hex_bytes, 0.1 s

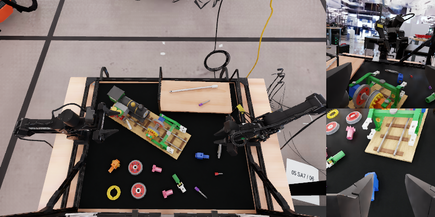R 238 888 250, -79 62 -1, 15 21 97, 35. L -212 810 305, 99 -12 3, 2 -10 -99, 80. Camera 1043, -1 91 41, 100 1 0

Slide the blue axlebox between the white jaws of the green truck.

7CD7E381D80A77780D929800800800800800800000
